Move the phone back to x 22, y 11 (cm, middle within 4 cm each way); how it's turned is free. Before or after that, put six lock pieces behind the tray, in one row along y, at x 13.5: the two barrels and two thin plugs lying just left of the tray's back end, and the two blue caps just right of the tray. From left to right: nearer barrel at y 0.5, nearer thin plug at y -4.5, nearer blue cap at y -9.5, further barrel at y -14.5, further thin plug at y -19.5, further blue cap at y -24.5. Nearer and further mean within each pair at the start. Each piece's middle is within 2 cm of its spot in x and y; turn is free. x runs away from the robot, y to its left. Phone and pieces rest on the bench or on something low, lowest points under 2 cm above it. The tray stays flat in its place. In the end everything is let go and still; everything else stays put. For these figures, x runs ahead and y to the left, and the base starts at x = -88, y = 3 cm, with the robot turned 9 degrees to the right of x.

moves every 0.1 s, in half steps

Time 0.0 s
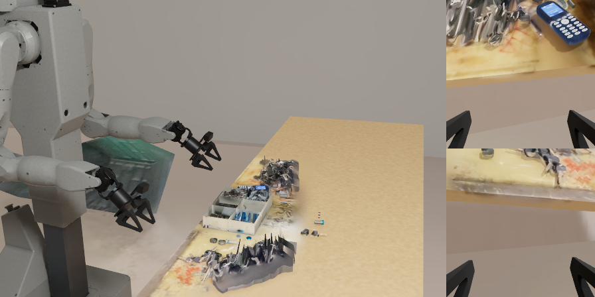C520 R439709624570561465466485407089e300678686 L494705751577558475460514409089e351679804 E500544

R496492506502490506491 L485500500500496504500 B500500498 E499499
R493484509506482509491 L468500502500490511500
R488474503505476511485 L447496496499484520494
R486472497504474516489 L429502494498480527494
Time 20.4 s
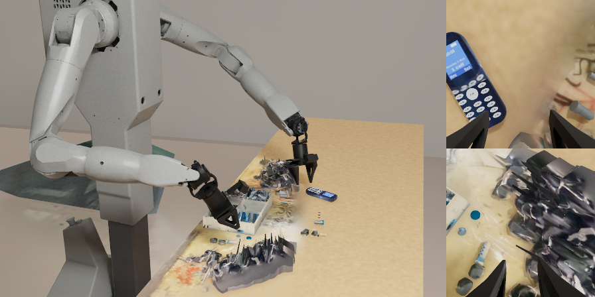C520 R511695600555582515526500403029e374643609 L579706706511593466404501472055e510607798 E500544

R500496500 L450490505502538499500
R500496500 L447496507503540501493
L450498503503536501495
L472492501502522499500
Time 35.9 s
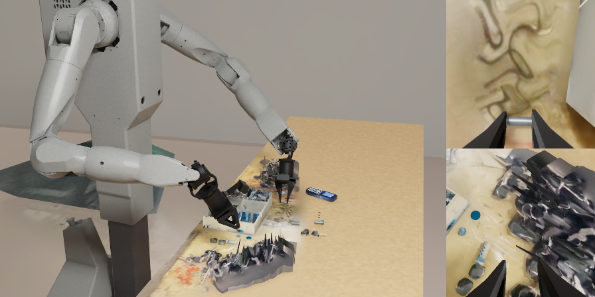C520 R511695600555582515526500403029e374643609 L559719690493594467403500523023e507617786 E500544

L501498502500500500494
L499498503500500500494
R500496500 L501486508500500500504
L501474513
L505444524
L511418532
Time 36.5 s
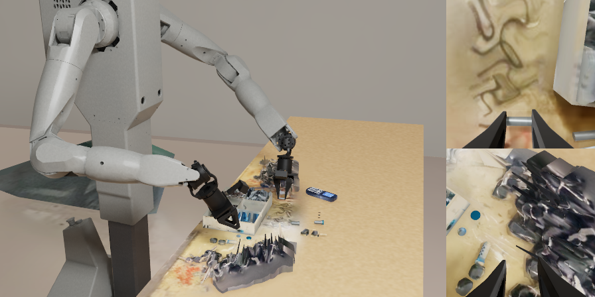C520 R511695600555582515526500403029e374643609 L557715693491594468403499524023e507615790 E500544

L517434521
L521466509
L506490498
L491498493
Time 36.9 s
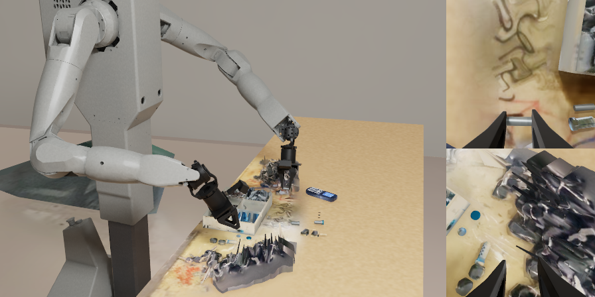C520 R511695600555582515526500403029e374643609 L561708696494594468403501523023e508611795 E500544

L493496494
L496496495
L497496497
L499496498
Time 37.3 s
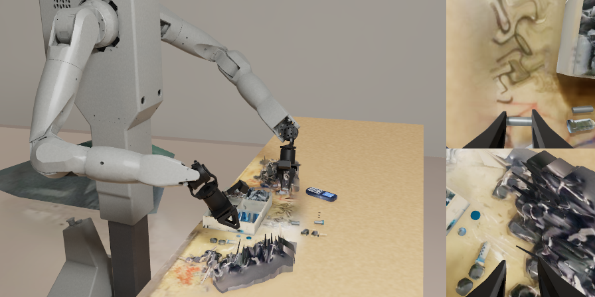C520 R511695600555582515526500403029e374643609 L560708696493594468403501523023e508611794 E500544

L500496500
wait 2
R500496500
hold
L500496500
hold
R500496500
L501496480
L499496461
L497496434
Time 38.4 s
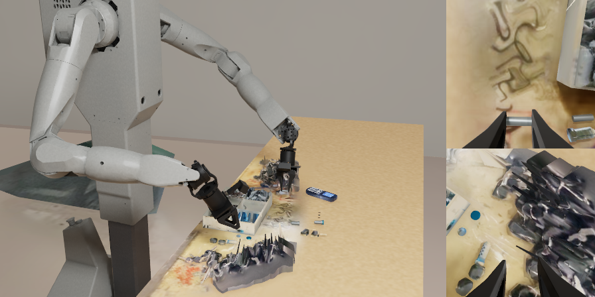C520 R511695600555582515526500403029e374643609 L560709693493595468403500522023e508612792 E500544

L498494421
R500496500 L501490418
L502490419
L503492421
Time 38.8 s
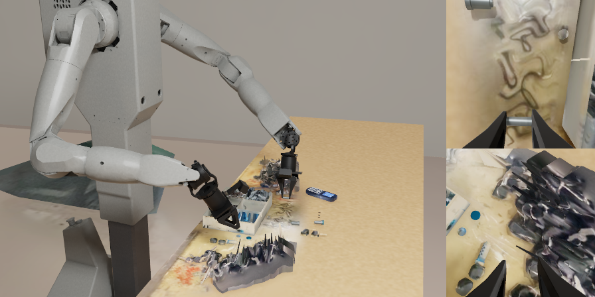C520 R511695600555582515526500403029e374643609 L559709677493594468403500523023e510615779 E500544

L503492421
R502496499 L501492444
L501492444
L505494438
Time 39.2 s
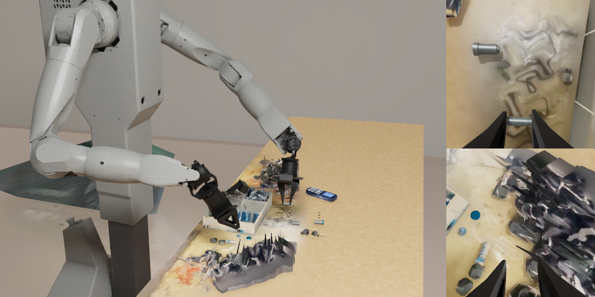C520 R511695600555582515526500403029e374643609 L559709665492594468403500523023e510616767 E500544

R500496500 L507494428
R500496500 L499488438e492506443
R500496500 L495488435e489506440
R500496500 L501494433
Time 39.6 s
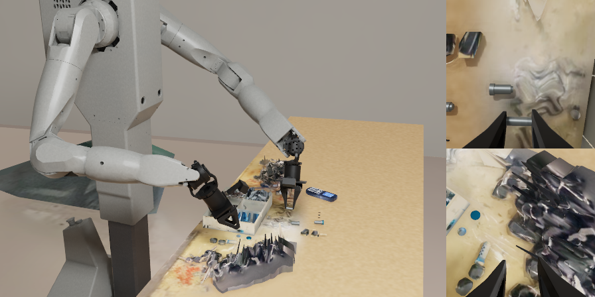C520 R511695600555582515526500403029e374643609 L559708652493594467403500523023e509617755 E500544

R501496502 L501504433
R500496500 L497496445
R500496500 L498498442
L503510449
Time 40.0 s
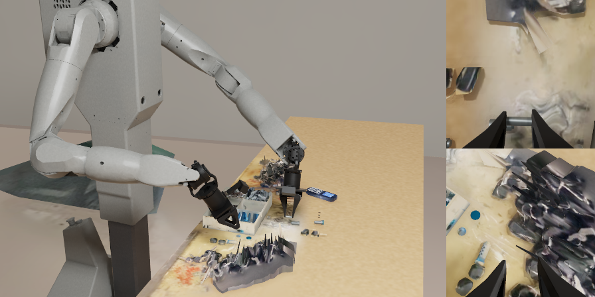C520 R511695600555582515526500403029e374643609 L557710642491594468403499523023e506617743 E500544

L507516458
L501512461
L501502470
L502504484
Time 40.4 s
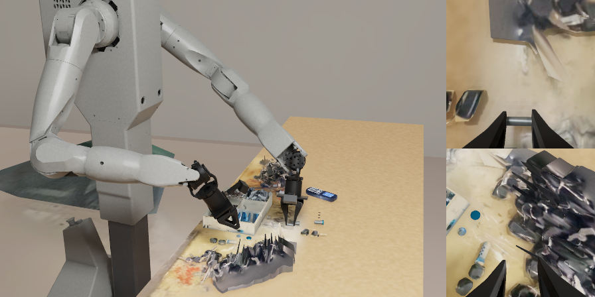C520 R511695600555582515526500403029e374643609 L557714635492594468403499523023e502618731 E500544

L507508495
L509514505
L504514500
L501510497
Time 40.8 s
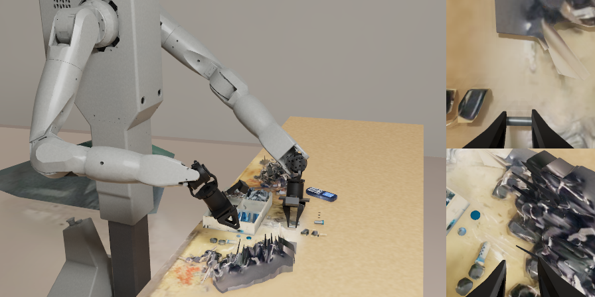C520 R511695600555582515526500403029e374643609 L560717636493594468402500522023e501617728 E500544

L497508493
R500496500 L498510496
L501510502500500500516
L501506502500500500516
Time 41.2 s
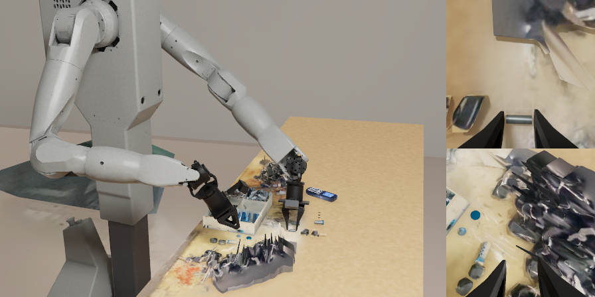C520 R511695600555582515526500403029e374643609 L559718635492594468403500522028e499618725 E500544

R500496500 L500502500500500500511
hold
hold
hold
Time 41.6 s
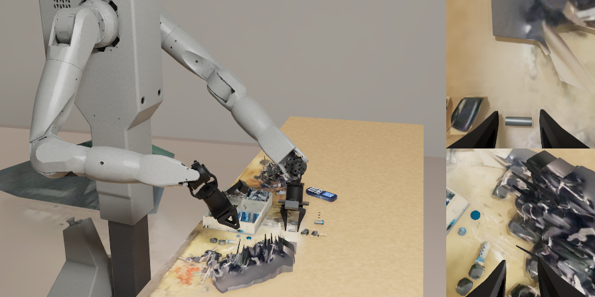C520 R511695600555582515526500403029e374643609 L559719635492594468402500522038e498618724 E500544

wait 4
R502496499
hold
hold
R500496500
R500496500
L501478502
L500460500
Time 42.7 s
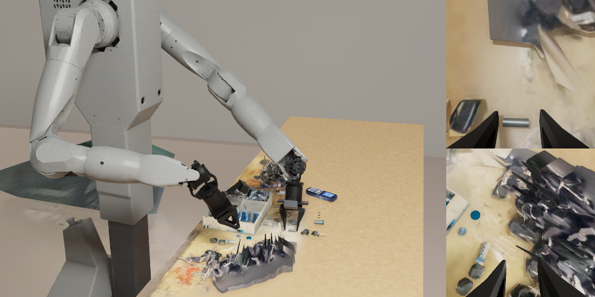C520 R511695600555582515526500403029e374643609 L558718634492594468403500523038e500618726 E500544

R500496500 L503436512
R500496500 L509450518
L517432526499496498500
L515448548501494497500
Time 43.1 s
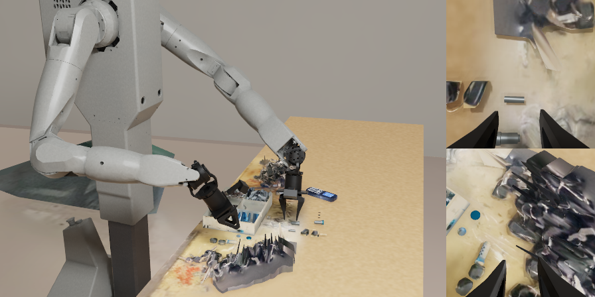C520 R511695600555582515526500403029e374643609 L558708638493595468403500522038e505617739 E500544

L507464564500496500500
R500496500 L512486583500494500500
L510496589500494500500
L501504586501494502500
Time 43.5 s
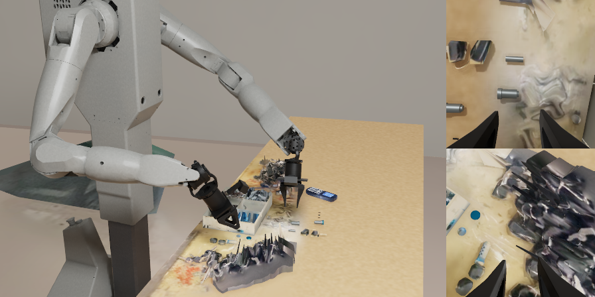C520 R511695600555582515526500403029e374643609 L560705652495594467402501520038e509616757 E500544

L498504581501494502500
L499500578501496502505
L499498578501496502505
R500496500 L502498579501494502500e489504574
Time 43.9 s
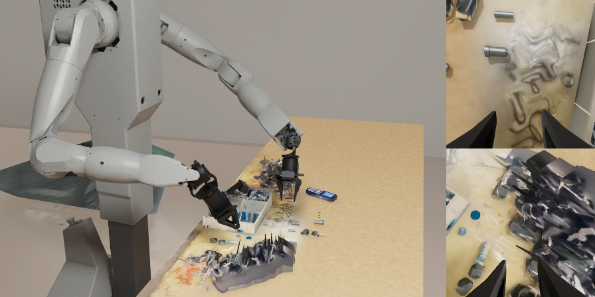C520 R511695600555582515526500403029e374643609 L559705666495594467402501518042e509617771 E500544

L503500583502494499500e486504573
L498506585502496499500
L495508582503496501500
L496502580501494502500
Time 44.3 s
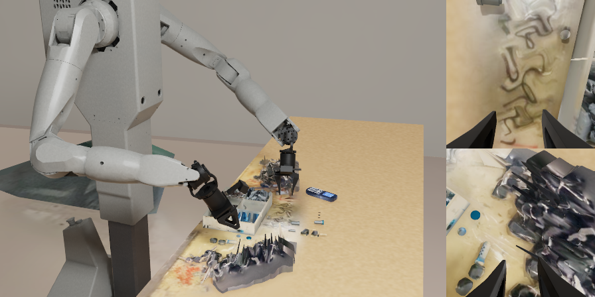C520 R511695600555582515526500403029e374643609 L559707682496595468401501515042e506617785 E500544

L493498578
L488496576500496500500
L474500573500496500500
L461500568501494502500
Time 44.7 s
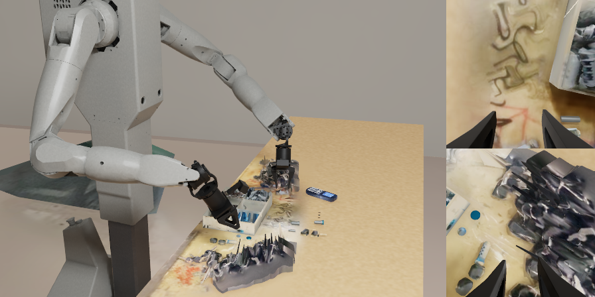C520 R511695600555582515526500403029e374643609 L556706695497594467401502512042e503616798 E500544

L455498564
L472498542
L474502532501496502505
R500496500 L474502526500496500505
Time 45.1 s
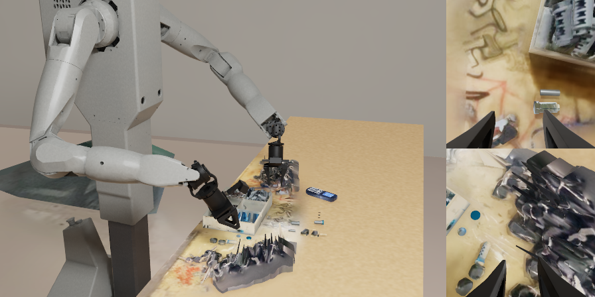C520 R511695600555582515526500403029e374643609 L551707704498595468401501510045e499615807 E500544

L469500524
L470506527
L477506524501496502500
L484500515
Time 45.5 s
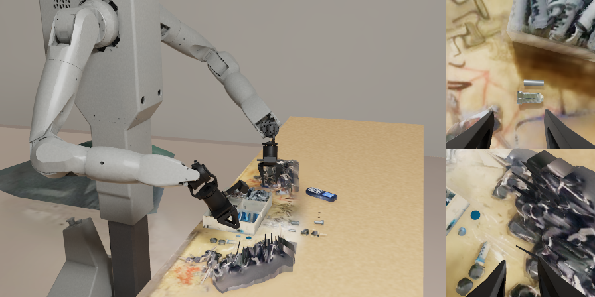C520 R511695600555582515526500403029e374643609 L546709708498595468400501509046e496615812 E500544

R502496499 L488502507
R502496499 L493504503
R500496500 L494508502
R500496500 L493510503
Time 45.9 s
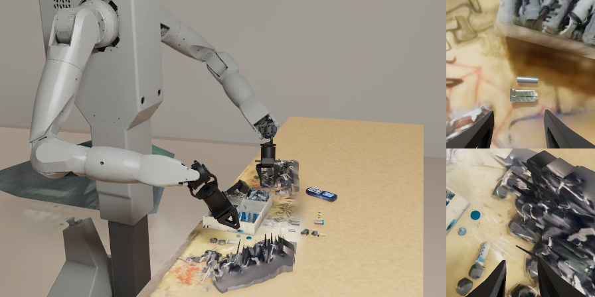C520 R511695600555582515526500403029e374643609 L544711709498595468400501509046e495615813 E500544

L494510502
L496504502
hold
L498496496
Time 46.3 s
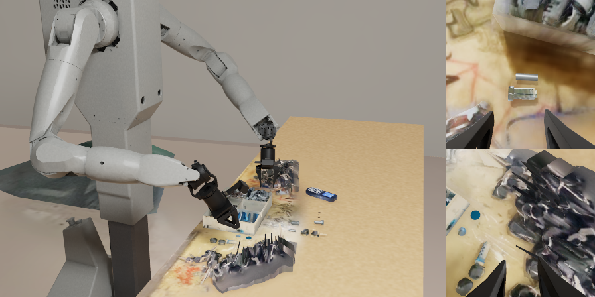C520 R511695600555582515526500403029e374643609 L544712710498595468400501509046e495616813 E500544

L498496496
L498496496
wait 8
R500496500
L498510494
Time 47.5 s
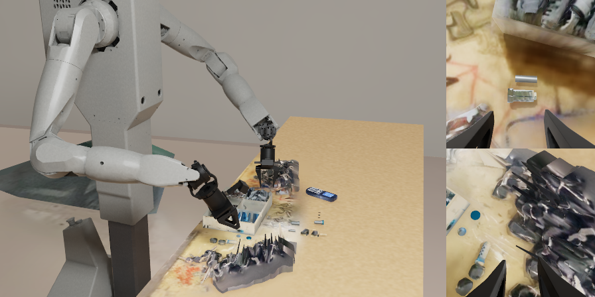C520 R511695600555582515526500403029e374643609 L544713710498595468400501508046e495616812 E500544

L497522486
L493528483
L490528485
L494520490
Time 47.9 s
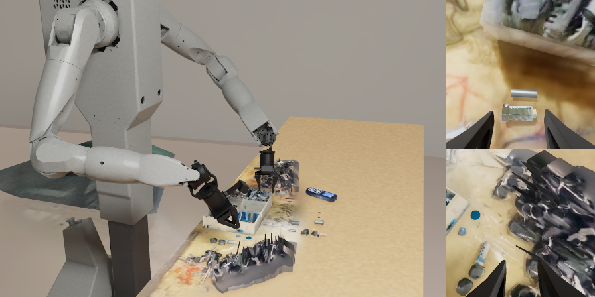C520 R511695600555582515526500403029e374643609 L543718707497594467400500508046e495619809 E500544

L498512496
L502502499500500500477
L500498500500500500477
L501498502500500500489
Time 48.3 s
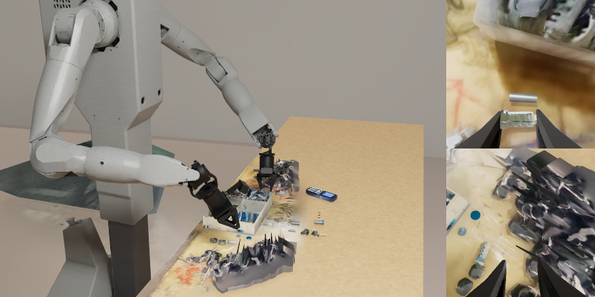C520 R511695600555582515526500403029e374643609 L543719706497594467400500508031e494620808 E500544

L501496502500500500493
L500496500500500500493
R500496500 L500498500500500500493
L500486506
L500474511
L502442521
L508418536
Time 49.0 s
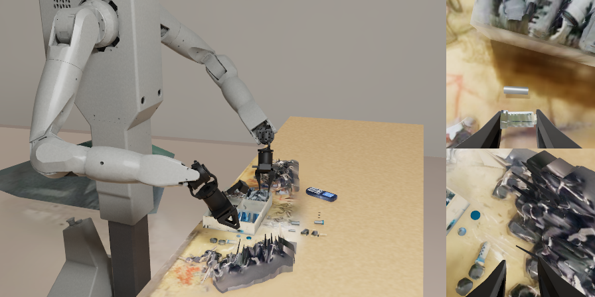C520 R511695600555582515526500403029e374643609 L541714708496594467400499509031e494618811 E500544

L511440528
L517470515
L507492501
L498494496
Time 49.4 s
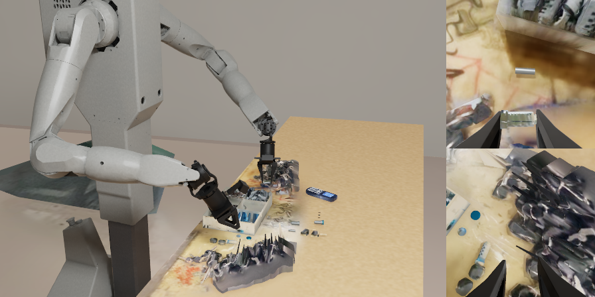C520 R511695600555582515526500403029e374643609 L544708712498594467400500508031e495614816 E500544

L498494496
L502494499
L500496500
R502496499 L500496500
L500496500
R500496500 L500496500
L500496500
R500496500 L500496500
R500496500 L500496500
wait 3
L511496489
L522496480500502500490
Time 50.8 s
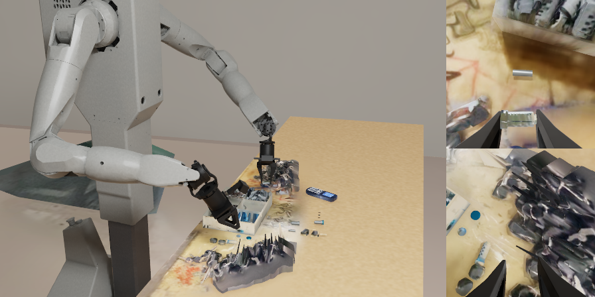C520 R511695600555582515526500403029e374643609 L544709711497595468400499508031e495614814 E500544

L542496459499506498490
L555492445498508496504
L550490452498508496500
L549490450499508498490
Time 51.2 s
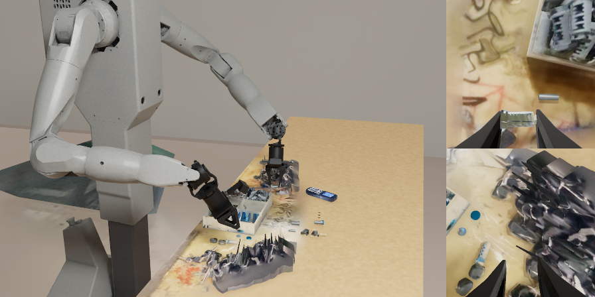C520 R511695600555582515526500403029e374643609 L551709702495594467401499512031e500616804 E500544

L552494448499508498490
L558496453500506496504
L552492442499508498500
R500496500 L556492441499510498490
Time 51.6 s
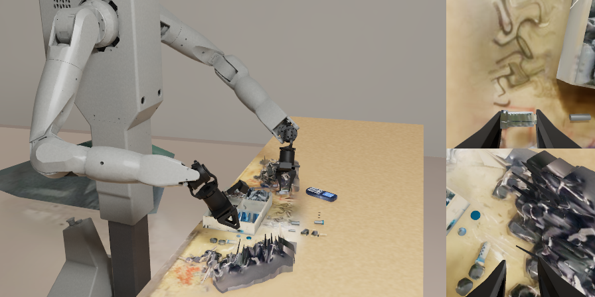C520 R511695600555582515526500403029e374643609 L561710693493595468401499517031e505616792 E500544

R500496500 L555492445499508498490
L544504454499506498504
L534518467499506498500
R500496500 L523524476
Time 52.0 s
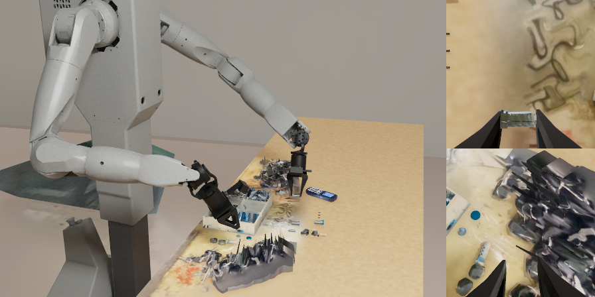C520 R511695600555582515526500403029e374643609 L570711685493594467402500521031e508616779 E500544

R500496500 L515522483500504500490
L510510487
L507508495499502498504
L504510498
